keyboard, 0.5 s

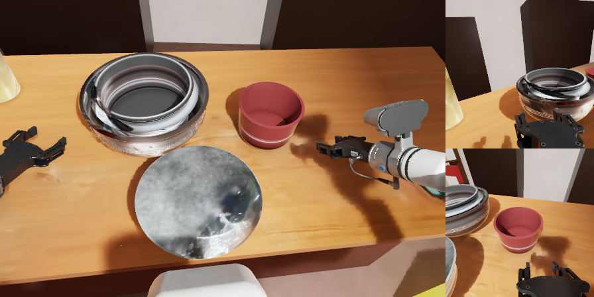R 280 532 440, -29 65 71, 92 0 38, 47. L -332 514 408, 24 29 92, 95 11 -29, 62. Camera 686, 5 79 61, 100 -6 0

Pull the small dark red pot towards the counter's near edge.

R> a101 r4 w50 k13 q19 l11 x1 L> a25 r7 w37 k1 e18 j20
